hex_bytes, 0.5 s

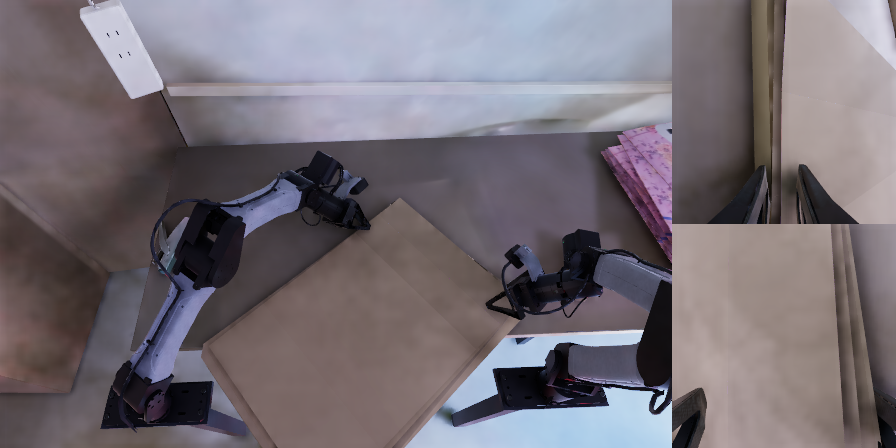R 360 828 316, -63 77 14, 68 46 57, 93. L 58 836 511, 77 63 -11, 50 -70 -52, 19. Camera 863, -1 85 52, 100 1 0

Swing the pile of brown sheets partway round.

7E08387F07A380182D10E8AE7AC7907EA7CE819CFF
